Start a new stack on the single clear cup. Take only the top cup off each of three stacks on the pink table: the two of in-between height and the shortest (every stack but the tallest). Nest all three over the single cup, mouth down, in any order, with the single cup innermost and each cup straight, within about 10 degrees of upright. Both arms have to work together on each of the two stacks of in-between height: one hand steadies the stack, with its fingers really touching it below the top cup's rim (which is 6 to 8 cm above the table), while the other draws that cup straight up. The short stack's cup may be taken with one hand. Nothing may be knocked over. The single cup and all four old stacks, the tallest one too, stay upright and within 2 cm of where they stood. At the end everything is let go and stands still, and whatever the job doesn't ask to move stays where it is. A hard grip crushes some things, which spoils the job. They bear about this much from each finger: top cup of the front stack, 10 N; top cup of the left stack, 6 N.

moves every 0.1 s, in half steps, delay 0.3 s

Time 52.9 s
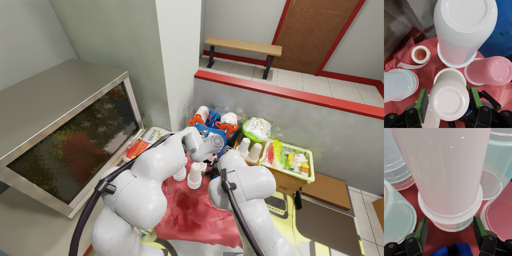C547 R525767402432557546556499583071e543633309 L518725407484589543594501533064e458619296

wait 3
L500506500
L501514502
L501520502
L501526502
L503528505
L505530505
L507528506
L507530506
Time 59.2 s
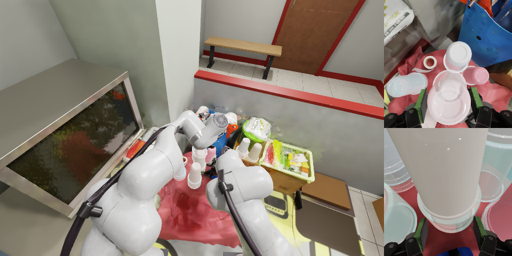C547 R523767402432557546556500583071e541634309 L517690408483588545593500536064e457614283

L506468475496504499500
L506468475496504499500
L503470478
L499476485
L498488493
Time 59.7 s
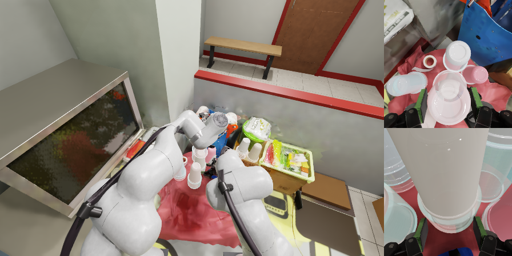C547 R523767402432557546556500583071e541634309 L517689408484588544594500535064e457614283

hold
L497508503
L499510506
L499510504
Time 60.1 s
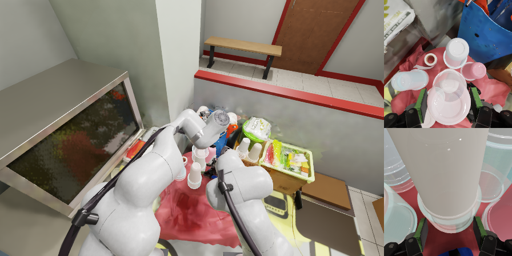C547 R523767402432557546556500583071e541634309 L518684405484588544594500534064e456613280

L503510503
L505508503
L505506503
L505504503
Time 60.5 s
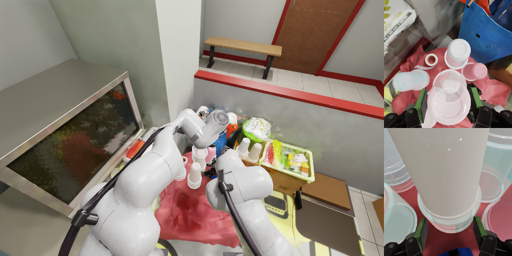C547 R523767402432557546556499583071e541634309 L517684405484588544594500534064e456613279

L505502505
L503500505
L503498505
L503498505
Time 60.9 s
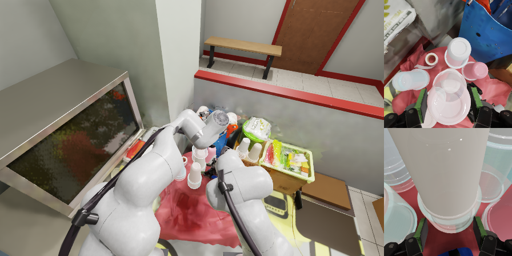C547 R523767402432557546556499583071e541634309 L517685405484589543594501534064e456613280

L501498502
hold
hold
hold
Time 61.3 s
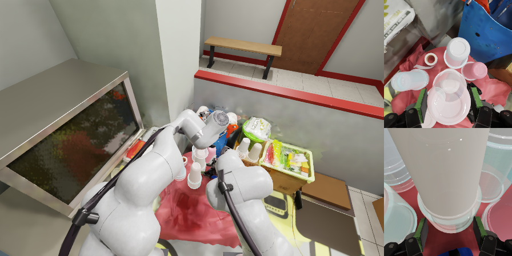C547 R523767402432557546556499583071e541634309 L517686405484589544594500534064e456613280

R510498492 L488492499
R523494483 L476486498
R537484474 L456476493
R543472465 L437464487
R547448458 L421454479
R547426452 L409448469
R543412449501496504500 L408458463
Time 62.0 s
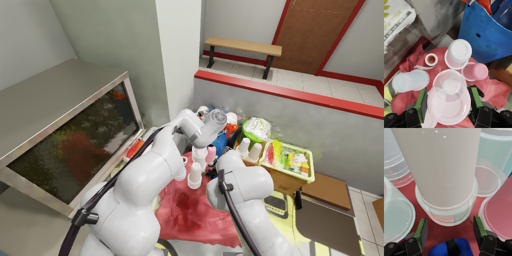C547 R527768401434558547557498582071e541633308 L515685406485589543594500534064e456613279

R540406446501496506500 L411470460
R531416450501496506500 L421486460
R524430454 L431498462
R511450464 L428508460
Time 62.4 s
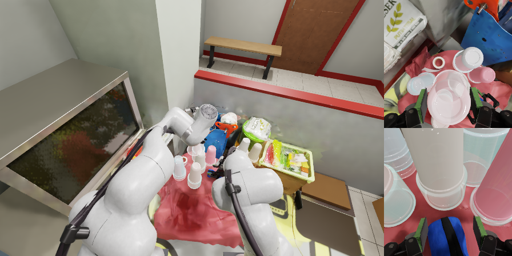C547 R536762397434558548557498582071e546629305 L505679406485589543594499534064e454612274

R502468474 L422512458
R497478481 L416514455
R498484485 L413514450
R497486487 L426514451
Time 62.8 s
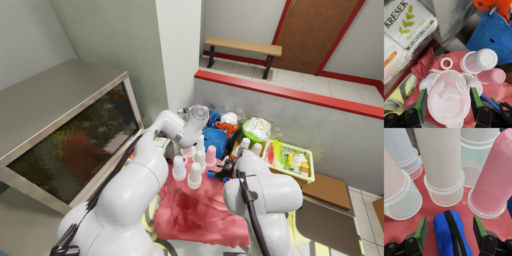C547 R540754393433556549558498582071e553623299 L495679404484589543594500534064e452611267

R497486487 L439518454
R498484491 L458522461
R498484493 L473526469
R499488496 L481518475
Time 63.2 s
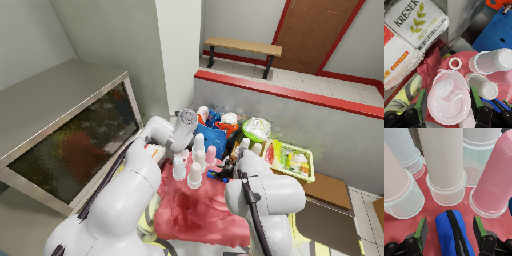C547 R540754392433557548557498582071e554622298 L485682400484589543594500535064e451611261

R499494498 L485508478
L486498480
R502506500 L488494483
R501506502 L488492483
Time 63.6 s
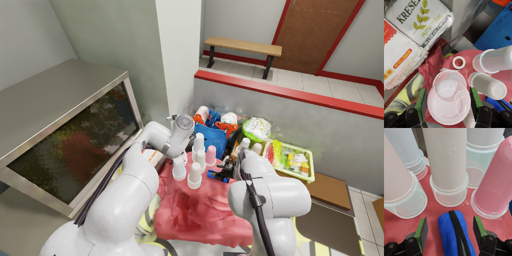C547 R540752391432557547556498583071e556621296 L482686398484589543594500534064e450611259

R501506502 L486492482
R501506502 L488494483
R501506502 L491496485
R501506502 L497498489
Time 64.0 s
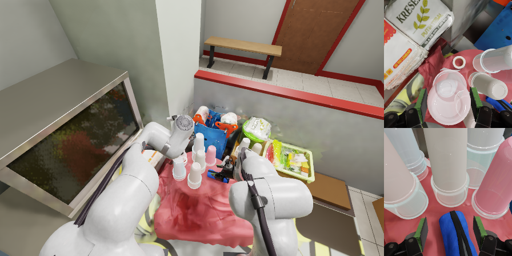C547 R540751390432557547556499583071e557620295 L482686398484589543594500534064e450611258

R501506502 L501500496
R501506502
R501506504 L505502503
R501504504 L505502505
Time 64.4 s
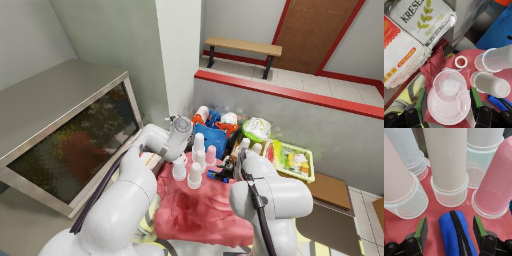C547 R540752390432556547556499583071e557620295 L480685396484588544594500534064e450612255

R499504504 L505502505
R501504504 L505502505
R501504504 L505502505
R501504504 L505502505
R501504504 L503502505
R499502504 L503502505
L503502505
L503502505
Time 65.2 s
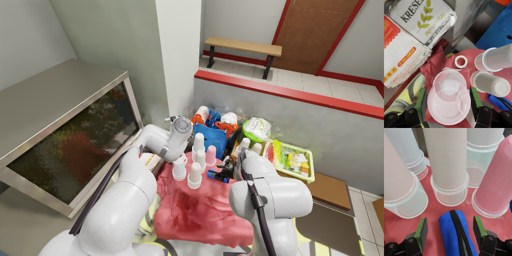C547 R540752390432557547556499583071e556620295 L480685395484588544594500534064e450612254

L503502505
L501500504
L501498504
L501498502
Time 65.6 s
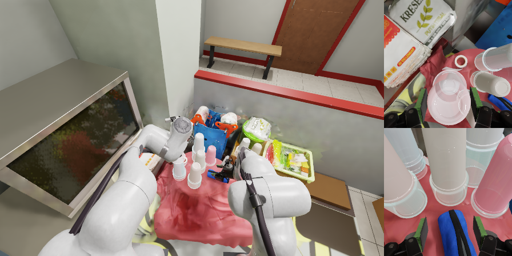C547 R540752391432557547556499583071e556621296 L480685395484588544594500534064e450612255

hold
hold
hold
hold
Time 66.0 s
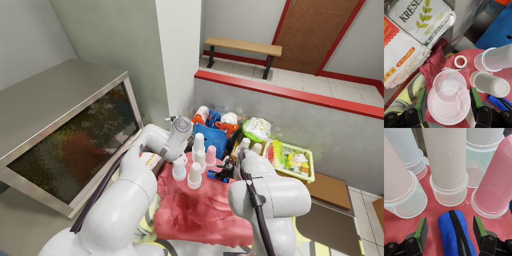C547 R540752391432557546556499583071e556621296 L481685396484589544594500534064e450611256

L498504500
L498508500
L498514501
L496516501
L496520501
L496522501
L494526499
L494528499
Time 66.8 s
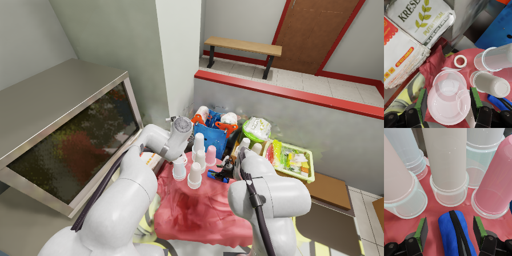C547 R540752391432557546556499583071e556621296 L481686396485589543594500534064e450611256

L493532496
L490536498501498502500
L490542498
L490548498
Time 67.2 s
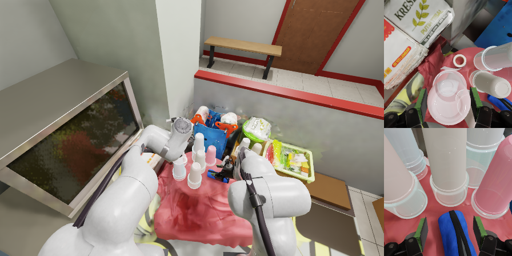C547 R540752391432557546556499583071e556621296 L481689397485589543594500533064e450611258

L488558499501498502500
L488564499
L485572501503496505500
L485576501503496505500
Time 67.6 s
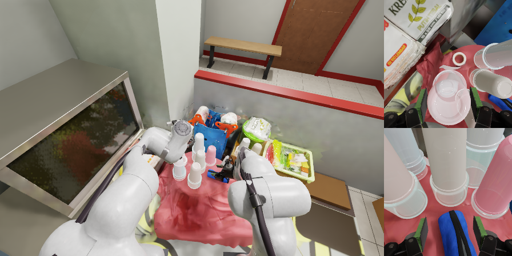C547 R540752391432557546556499583071e556621296 L482695397487590542595499532064e450611260

L488578499503496505500
L488578497503498505500
L490570498505498505500
L491560496505498505500
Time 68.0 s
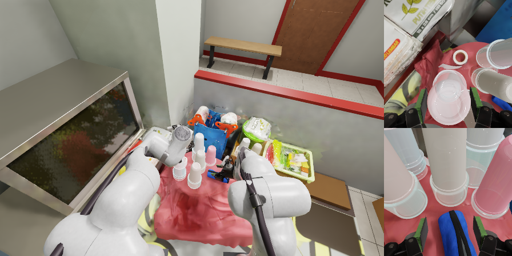C547 R540752391432557546556499583071e556621296 L482705397487590541595499532064e450611264

L491544496505498505500
L491532496505498503500
L491518496505498503500
L491510496505498503500
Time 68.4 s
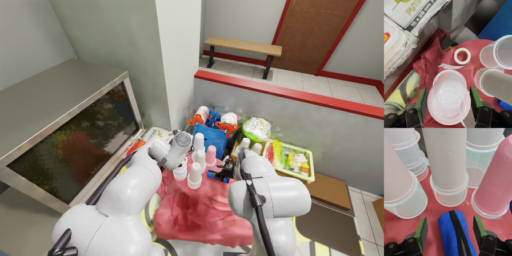C547 R540752391432557546556499583071e556621296 L481715397486590540595500533064e451611269

L491506494505498505500
L491504494505498505500
L491504494505498503500
L489504493
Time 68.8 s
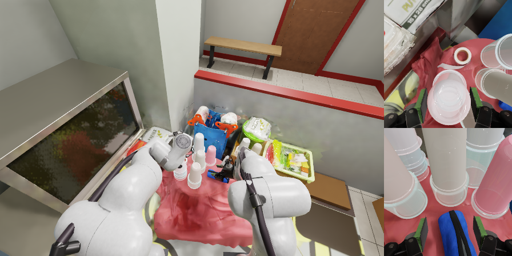C547 R540752391432557546556499583071e556621296 L481718398486590541594500533064e451611271

L489504493
L491502494
L495498495
L497494495
